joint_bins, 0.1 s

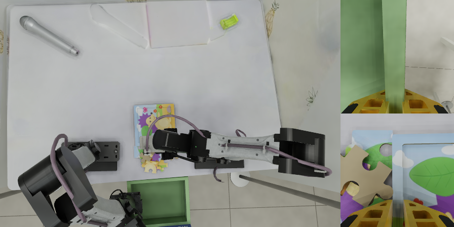R joints 82 62 15 -12 -2 -11, 25 0 16, 3 51 -86, 100 4 6, 9. L joints -144 96 33 -26 0 33, -175 97 -40, -1 -3 -100, -5 100 -3, 6. Camera -1 7 859, 16 -7 -98, -2 -100 7

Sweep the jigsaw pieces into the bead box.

140 127 128 128 134 138 0 128 128 128 128 128 128 0
